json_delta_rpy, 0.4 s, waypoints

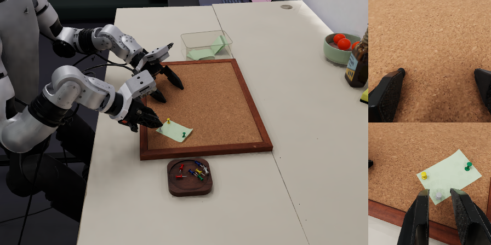R 319 -130 49, 73 24 -63, 32 -95 1, 22. L 364 16 22, 66 -54 -52, -63 -78 0, 73. Camera 321 -738 549, 8 76 -64, 100 -10 0

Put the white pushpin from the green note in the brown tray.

{"right": {"position": {"x": -0.7, "y": 1.2, "z": -0.2}, "rotation": {"roll": 0.7, "pitch": 0.2, "yaw": 0.5}}, "left": {"position": {"x": -6.2, "y": 2.5, "z": -11.7}, "rotation": {"roll": 1.7, "pitch": 2.3, "yaw": -0.4}, "grip": 0.88}}
